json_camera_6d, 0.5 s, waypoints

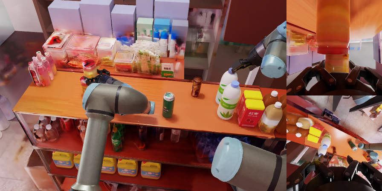R 442 -114 1089, -17 33 93, -95 18 -24, 88. L -322 -130 1454, -78 -36 52, -62 55 -56, 88. Camera 1094, 0 -72 -70
{"right": {"position": [0.442, -0.114, 1.089], "rotation": [0.246, 0.926, -0.287, -0.954, 0.179, -0.239], "gripper": 0.088}, "left": {"position": [-0.322, -0.130, 1.454], "rotation": [0.081, 0.754, 0.651, -0.624, 0.548, -0.557], "gripper": 0.088}}

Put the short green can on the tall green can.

{"right": {"position": [0.442, -0.114, 1.089], "rotation": [0.246, 0.926, -0.287, -0.954, 0.179, -0.239], "gripper": 0.088}, "left": {"position": [-0.253, -0.141, 1.364], "rotation": [0.146, 0.825, 0.547, -0.783, 0.434, -0.445], "gripper": 0.088}}
